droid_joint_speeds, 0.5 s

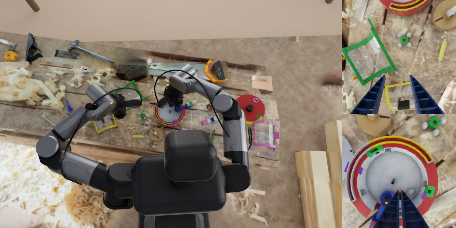R joints -98 -27 96 -55 59 -69 2, 421 6 68, -17 19 -97, 76 65 0, 4. L joints -57 83 -46 -114 -89 -74 -51, 377 251 151, 17 -19 -97, -98 -10 -15, 44. Camera -14 33 1271, 30 -2 -95, -5 -100 1

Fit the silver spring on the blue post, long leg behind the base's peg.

[0.08, 0.04, -0.03, 0.16, -0.05, -0.03, -0.14, 1.00, 0.00, 0.00, 0.00, 0.00, 0.00, 0.00, 0.00, 0.56]
